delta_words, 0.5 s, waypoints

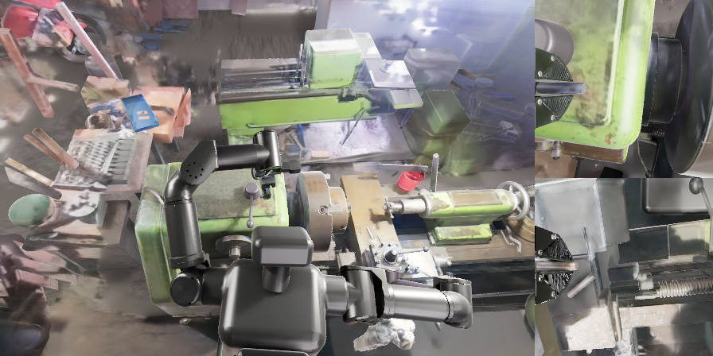R 454 1425 378, -2 96 28, 3 -28 96, 9. L 20 1076 643, 0 100 0, 17 0 -99, 13. Camera 1154, 2 83 56, 100 -2 0

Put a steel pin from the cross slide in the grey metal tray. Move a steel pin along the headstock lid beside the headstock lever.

R right 7 down 17 near 14 ccw 4 tipright 1 close 9 L right 11 down 20 away 6 cw 4 close 13
